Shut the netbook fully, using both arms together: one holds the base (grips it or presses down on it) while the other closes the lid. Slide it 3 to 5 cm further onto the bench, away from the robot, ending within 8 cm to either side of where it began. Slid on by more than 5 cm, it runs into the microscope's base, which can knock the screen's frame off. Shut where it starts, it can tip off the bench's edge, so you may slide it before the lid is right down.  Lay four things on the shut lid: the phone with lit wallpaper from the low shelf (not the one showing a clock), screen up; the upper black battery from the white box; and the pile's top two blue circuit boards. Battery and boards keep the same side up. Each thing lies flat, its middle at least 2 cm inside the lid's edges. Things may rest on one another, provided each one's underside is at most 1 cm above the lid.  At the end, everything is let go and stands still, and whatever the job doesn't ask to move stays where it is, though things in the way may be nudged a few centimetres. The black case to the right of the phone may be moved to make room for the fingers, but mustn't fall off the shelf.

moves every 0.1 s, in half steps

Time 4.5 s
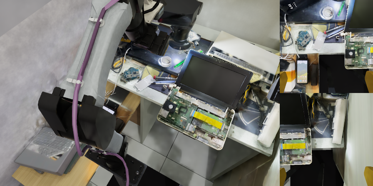C556 R596601310524588541587499451093 L504602361524589539587498451093

R497508514497492497500 L500514494496500495500
R494518528495482493500 L501526487493500488500
R493530548490470487500 L502546478487500479495
R493540565487458484500 L507548469487500468495
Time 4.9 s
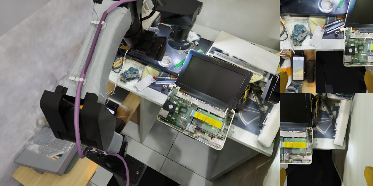C556 R593604313522589541591496459093 L503610360525591532588492454090

R496542572487454479500 L514544464489500461494
R499540574489452477500 L518542465489502457500
R498538572490452474500 L523544465489504455495
R499536574490450474500 L523544467489506455500
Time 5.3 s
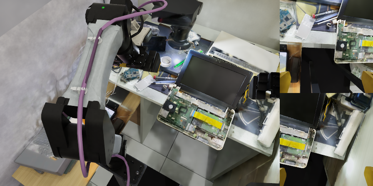C556 R592610322520590540597488479093 L502620355536590525588476459084

R501538573488450475500 L525544466489506455495
R501538573488450475500 L525542466489506455500
R498538572488448475500 L525540466490506454494
R496538571488448475500 L525540466490506452500
